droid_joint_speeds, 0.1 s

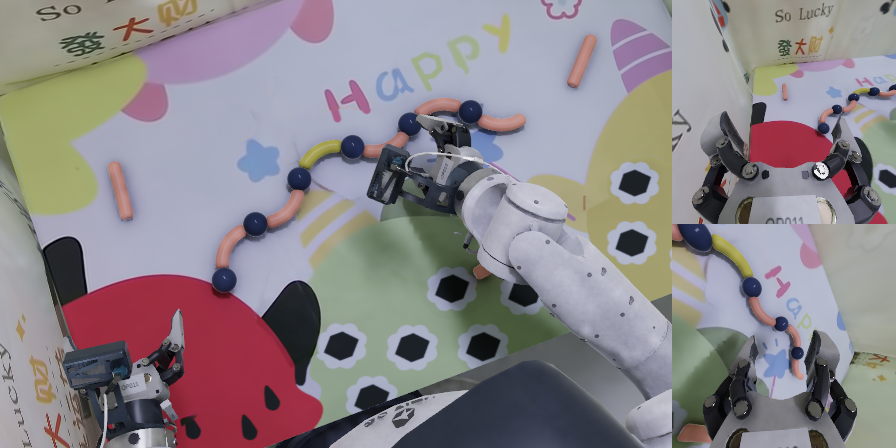R joints -95 -61 73 -122 -96 -24 58, 453 -186 100, 76 15 -64, 59 -56 58, 68. L joints 136 -76 -92 -135 78 0 -14, 358 251 184, 96 -13 -25, -13 -99 0, 126. Camera 136 64 1282, 21 -8 -97, -37 -93 0

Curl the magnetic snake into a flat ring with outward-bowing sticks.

[0.16, 0.20, -0.31, 0.10, -0.31, -0.26, -0.12, 0.58, 0.00, 0.00, 0.00, 0.00, 0.00, 0.00, 0.00, 0.00]
